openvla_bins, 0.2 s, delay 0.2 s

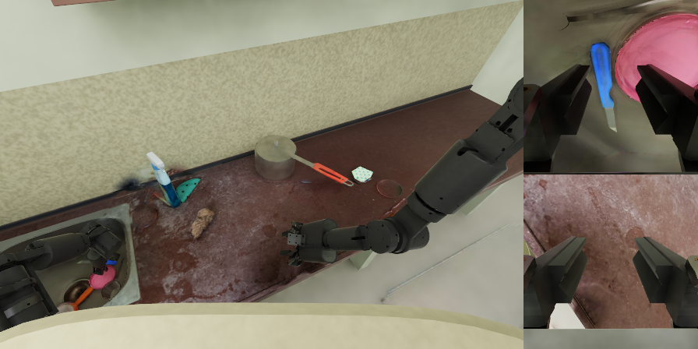R 72 204 734, -40 28 87, 14 -92 36, 40. L -613 349 989, -33 55 77, -12 78 -61, 38. Base. Camera 843, 0 -67 -74

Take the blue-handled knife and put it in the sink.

128 128 128 128 128 128 137 137 116 118 129 129 126 133 128 128 128
